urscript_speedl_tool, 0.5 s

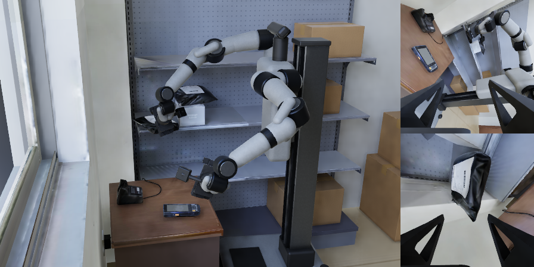R -190 644 1907, -33 48 81, 37 86 -36, 88. L 11 665 1414, -17 14 98, 34 -92 19, 89. Camera 935, 0 34 94, 100 0 0

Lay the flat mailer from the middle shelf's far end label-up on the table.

speedl(in_tool([0.006, 0.030, 0.006, 0.03, 0.03, 0.31]), a=5) # right
rq_move(1) # right
speedl(in_tool([0.000, 0.000, 0.000, 0.00, 0.00, 0.00]), a=5) # left
rq_move(1) # left
